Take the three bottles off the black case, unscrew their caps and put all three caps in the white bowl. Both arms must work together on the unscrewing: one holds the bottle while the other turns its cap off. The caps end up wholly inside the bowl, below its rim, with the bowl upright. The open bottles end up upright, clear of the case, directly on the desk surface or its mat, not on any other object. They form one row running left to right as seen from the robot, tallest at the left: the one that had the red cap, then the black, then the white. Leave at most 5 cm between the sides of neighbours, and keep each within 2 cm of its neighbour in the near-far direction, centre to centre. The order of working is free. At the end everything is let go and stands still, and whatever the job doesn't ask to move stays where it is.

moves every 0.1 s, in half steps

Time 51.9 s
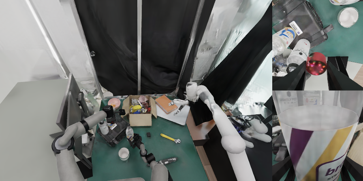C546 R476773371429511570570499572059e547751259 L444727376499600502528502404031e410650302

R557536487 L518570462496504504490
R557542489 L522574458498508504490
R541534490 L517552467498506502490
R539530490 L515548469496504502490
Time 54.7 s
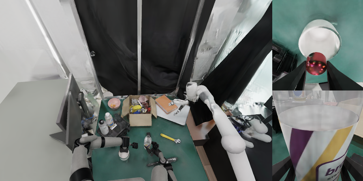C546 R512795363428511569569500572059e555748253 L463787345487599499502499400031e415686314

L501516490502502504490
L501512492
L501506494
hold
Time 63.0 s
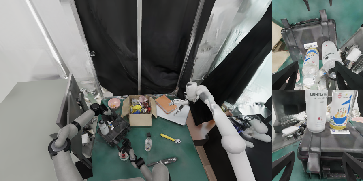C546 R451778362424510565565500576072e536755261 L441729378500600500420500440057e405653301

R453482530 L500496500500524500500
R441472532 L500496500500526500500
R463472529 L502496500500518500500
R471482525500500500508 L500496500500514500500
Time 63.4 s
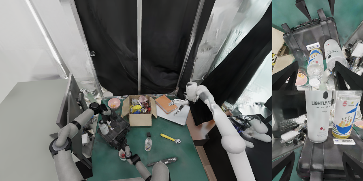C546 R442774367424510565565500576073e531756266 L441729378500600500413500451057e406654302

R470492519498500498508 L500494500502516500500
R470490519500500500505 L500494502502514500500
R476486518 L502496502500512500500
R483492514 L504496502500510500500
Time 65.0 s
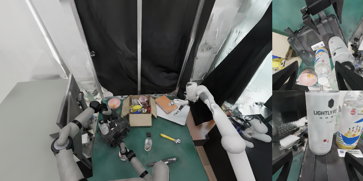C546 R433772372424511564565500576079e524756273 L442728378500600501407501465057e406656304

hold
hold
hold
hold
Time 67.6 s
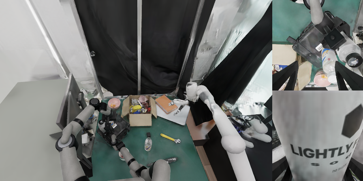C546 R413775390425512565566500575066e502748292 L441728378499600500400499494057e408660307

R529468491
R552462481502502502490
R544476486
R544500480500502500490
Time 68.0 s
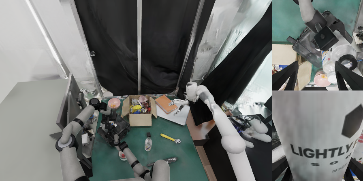C546 R420769388426511566567499575066e509751287 L441728378499600500400499494057e408660307

R551500473500502500490
R559492475
R536500483500502500490
R529496487
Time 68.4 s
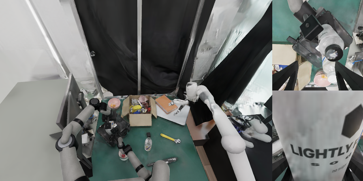C546 R428772384427513567568499574066e516754282 L441728378499600500400499494057e408660307

R529486489
R531486491500502502490
R525494490
R523494492
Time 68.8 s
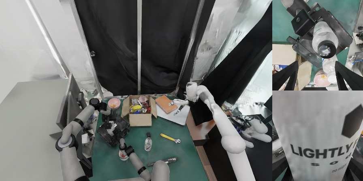C546 R433771381427513568568500573066e520755278 L441728378499600500400499494057e408660307

R518490496
R518490496502502502490
R515490495
R517488496
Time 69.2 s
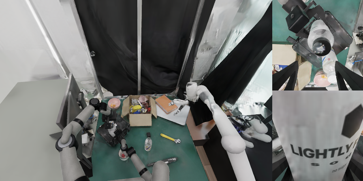C546 R436771380428513568569500573066e522755276 L441728378499600500400499494057e408660307

R514488497
R508486501
R502488500
R502488500
R502488500
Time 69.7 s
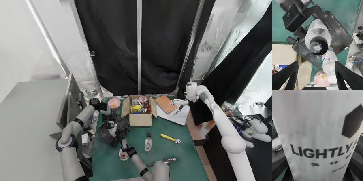C546 R438771379428513568569500572066e523755275 L441728378499600500400499494057e408660307

R502488500
R500490502
R500494502
hold
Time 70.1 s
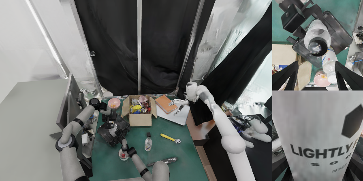C546 R438770380428512569569500572066e523755275 L441728378499600500400499494057e408660308

hold
L500516500
L498534498
L498546496
L499548494
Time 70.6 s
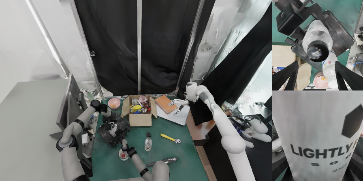C546 R438770380428512568569500572066e523755275 L441734378499600500400499493057e407663308

L498542496
L500540498
L502526498
L502516498
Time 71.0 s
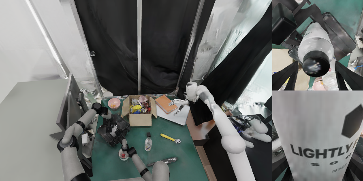C546 R438770380428512568569500572066e523755275 L440741378499600500400499493057e406666309

L504504500502502498472
L502502500502502498472
L502500500500502498483
L504498500500500498490
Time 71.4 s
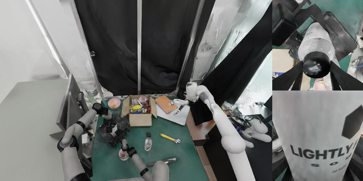C546 R438770380428512569569500572066e523755275 L441742378499600500400499494040e406666308

L504498500500500500490
L502498498500500500490
L500498500500458500490
L502498500500416500490
R496498496 L499500494498402500490
R494496495 L496496496500402500490
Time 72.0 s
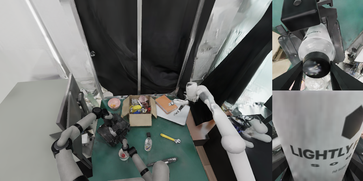C546 R439770380429513569569500572066e523755275 L441742378501600500419501441040e403662304

R494496497 L494496495500400502490
R496496498 L492498495498400502490
R496496498 L496498498498400502490
L500498498500400502490
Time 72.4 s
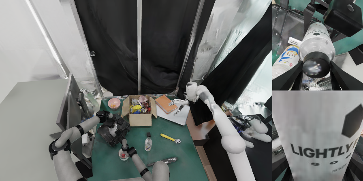C546 R438770380428512568569500572066e523755275 L440742377501600499472499404040e403658302

L502498498502402502490e518512522
L504500500502402502490e517526530
R504502502 L504494500500444500490
R504502500 L508490499498486500490
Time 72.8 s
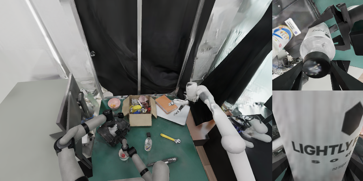C546 R438770380428512569569500572066e523755275 L440740378499600501532502405040e406660306

L504468498
L504450496
R502506500 L504460498
R502510500 L502480500
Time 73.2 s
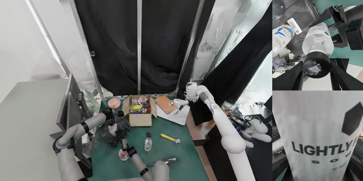C546 R438769380428511569569500572066e523755275 L440734378499600501532502405040e407657305

R502510500 L502494496
R502508500 L502498496
R502508500 L502498496
R502508500 L502498496
R500506500
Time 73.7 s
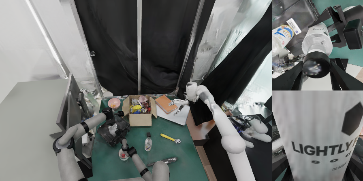C546 R438769380428511569569500572066e523755275 L441734378499600501532501405040e407657305

hold
hold
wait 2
R525500488
R550498479
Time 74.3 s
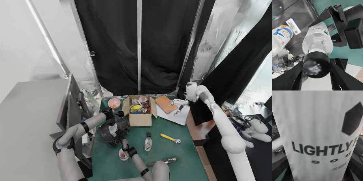C546 R440769379428511569569499572066e525755274 L441734377499600500532500405040e407657305

R565496468
R568504464
R564506458
R564510458
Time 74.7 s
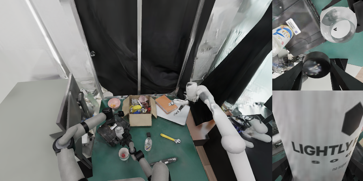C546 R453769374429512569570500572066e534755267 L441734377499600500532500405040e407657305

R561512456
R559510455
R555512453 L507510487500504500490
R553516453 L517518473500508502490
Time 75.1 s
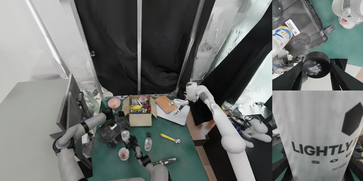C546 R467773366429512569570500572066e544753256 L443734376500600500530500405040e407657305

R553518451 L524524464500510504490
R551520451 L522532458499510508490
R549520450 L525536450499512508490
R547522452 L531540445499514508490
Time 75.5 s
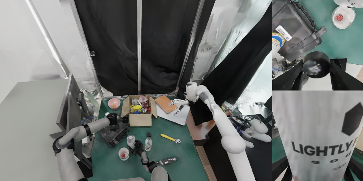C546 R477777358429512569570500572066e550749248 L448739369496600500523501403040e407657304

R527510466 L520528464500508504490
R527512466e533478487 L518528464500508504490
R538512463e541472488 L524532456501510506490
R554526457500498500490 L536542441497514508490
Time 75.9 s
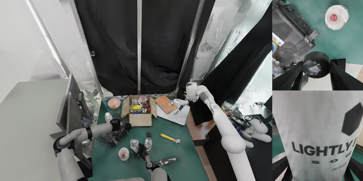C546 R485780351428510568568499573066e556745245 L453745359492600500515501401040e406660305

R539524472 L520530462497508506490
R533526467 L523532466500510504490
R542526462500496502490 L524540462501510506490
R556524461e544466500 L533556445497514506490
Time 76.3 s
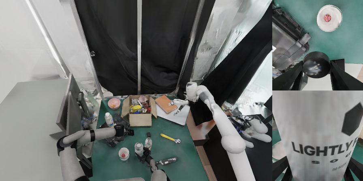C546 R494785345427510568568500573066e561741241 L457752352489599500509501400040e407663307

R537524471e541470514 L526536462498510504490
R541520476498498500490 L516542475500506502490
R550512479 L512556479502506504490
R567522476500496500490 L517576469500508504490e520548520
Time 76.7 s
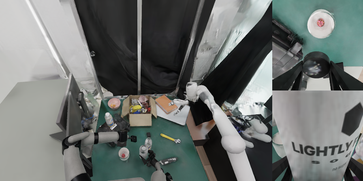C546 R504788342427510567567500574066e567736243 L461762346487599500503500400040e409670310

R540522480e528476519 L514550481500506504490
R539514488e530476527 L506546497
R554508499 L504562500
R577506513 L502580496
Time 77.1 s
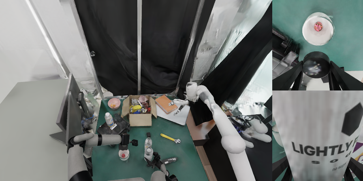C546 R514793340426512566567501574066e572732246 L462772344485599499503499400040e412677313

R548508505 L503556494
R539502512e517486532 L504550500
R548496527e516486542 L503562506
R568500541 L502580504
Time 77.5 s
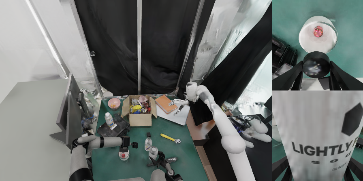C546 R522795341426512566566502575066e574730251 L463782344486599499503500400040e413684314

R543496530504502498490 L503556494
R533494535 L506522501
R533494549504504502490 L503502506
R546494561 L503500508e506492503
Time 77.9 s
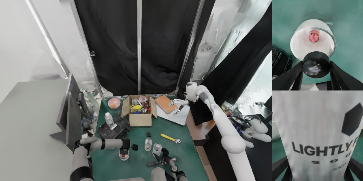C546 R532795350427512567568500574066e573731255 L463789342486599497503498400040e414690314

R528494543 L503500508
R513498533 L499500508
R507502533 L500500504
R509500537500502502490
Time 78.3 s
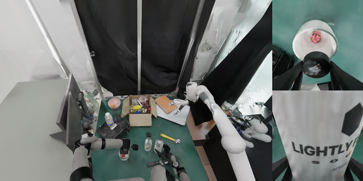C546 R535795357427512568568500573066e571734259 L463789343486599499502499400040e415689314

R507498531
R504498524
R504500518
R504500517
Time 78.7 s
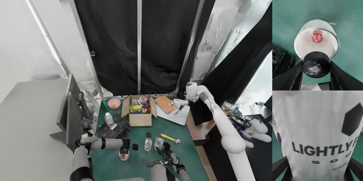C546 R537795362428511568569500573066e570735262 L463789343486599499502500400040e415689314

R503500514500502500490
R502500516
R503502514
R505500511
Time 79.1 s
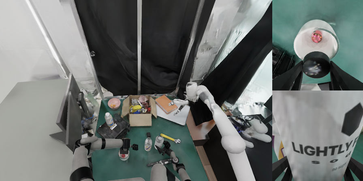C546 R537795365429511569570500572066e569736264 L463789343486599499502500400040e415689314

hold
hold
hold
R500516500 L496528502
R500530500 L492556501
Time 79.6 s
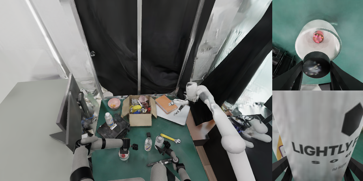C546 R538797365429512569570500572066e568737264 L462792345486599500502500400040e416690314

R498534500 L488574499
R494524501 L493580489
R496516504 L497564494
R498512504 L501542494
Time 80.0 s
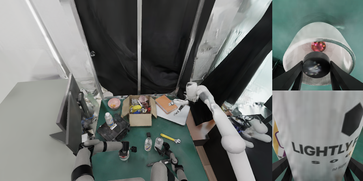C546 R537804365428512569569501572066e563741267 L460805344485599499502500400040e417698314

R500510504 L502526496
R498506502 L502514500
R498502502 L502508498
R500500502502500500514 L502504498500502500514
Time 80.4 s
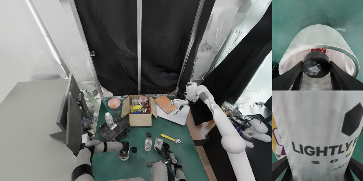C546 R537805365428511569569501572067e561743268 L460807344485599499502500400041e418700314

R500500500500500500514 L502504498500502500507
R502500498500500500511 L500504498
R502504496 L500504496
R502504496
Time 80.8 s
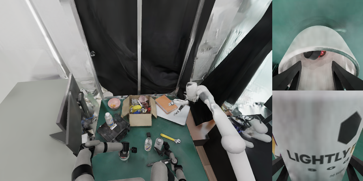C546 R537805366428511569569501572078e561743269 L460807344485599500501500400047e418700314

R500502496
R500502496
R511500487 L502484500
R522498478 L504466500
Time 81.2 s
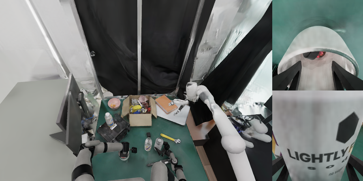C546 R538805365428511569569500572078e561743268 L461806344486599500501500400047e418699314

R533496465 L506442501
R534496459 L505422507500500500500
R534494457 L497418510500500500500
R523496470 L497440512
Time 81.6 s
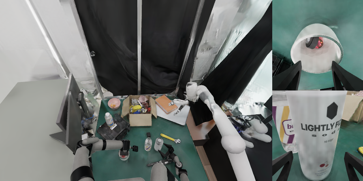C546 R545804358429511569570500572078e565740263 L463794344487599500498500400047e416691314

R510492459500490500500 L490442519500506500500
R499484444500482500500 L484434523498512500500
R505484432500480498500 L483422534500516498500
R503492452498486498500 L485446527502510498500
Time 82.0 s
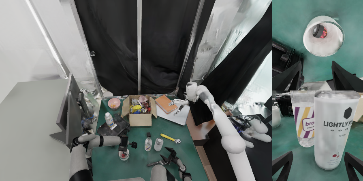C546 R547801348422512562562500578078e569737259 L461782349488599500491499400047e414679313

R480492458498486500500 L479450526502514498500
R458484456500482502500 L479444526498520498500
R451482447500478500500 L472430538500522498500
R468492459498486500500 L478446536502516498500
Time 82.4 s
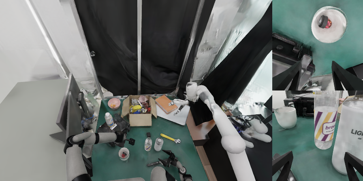C546 R540798340415512552552500585078e572733256 L457773354490600501477499403047e412668310

R461494470498488500500 L479450530500516498505
R444492475500490500500 L477444530498520498505
R430490473500486500500 L470432537500520498500
R452498477498490500500 L472446538504512498500
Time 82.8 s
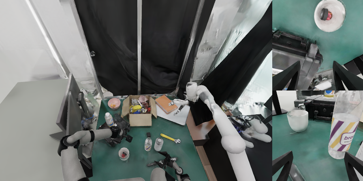C546 R531796336412511545545498589078e574731255 L455765358493600500464497407051e410661306

R453498485496494500500 L477448534502512498500
R441498490496494500500 L480438536500518496500
R423494487498492500500 L475424548502522496500
R450498493 L476442538502512498500
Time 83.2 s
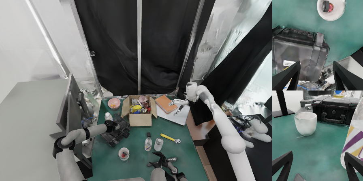C546 R519795334409512540540499592078e574730254 L450754365495600500452498412051e407656302

R452494499498498500500 L479448532500512498505
R442498502 L481440534500520496505
R423490503498496502500 L474428544502522496500
R447492505e495506510 L477444534502512498500
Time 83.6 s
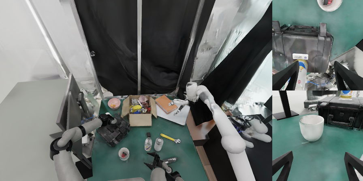C546 R507794332408512537538501593078e573731254 L446744370497600500441498420055e406654301

R452488517e495506512 L481448530502512498500
R445488525 L481442532500520496500
R429482525502504500500 L476428544500522496500
R450486517 L477450532500512498500
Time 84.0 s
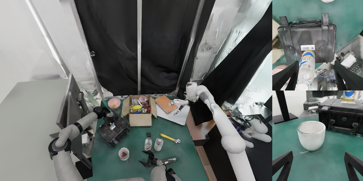C546 R497792336408512538538500592078e571734255 L442732378499600501431500428055e406653300

R454486522500504500500 L491480511500514498500
R445486531498506498500 L500500498498524500500
R428474537500508500500 L502500498500528500500
R455480526502506502500 L498494504502514500500
